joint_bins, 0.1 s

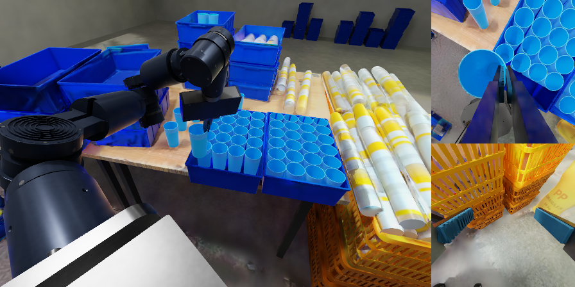R joints 113 -91 73 76 -10 -52 -158, 645 -407 -56, 75 1 -67, -1 -100 -2, 92. L joints -155 -54 147 -120 -64 130 -132, 466 480 240, 14 32 -94, 90 -43 -1, 3. Torso joints 529. Base. Head 48 41. Camera 124 60 645, 51 56 -66, 74 -67 0

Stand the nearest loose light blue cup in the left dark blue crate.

128 128 128 128 128 128 128 254 129 129 128 126 129 127 128 0 128 128 128 128 128 128
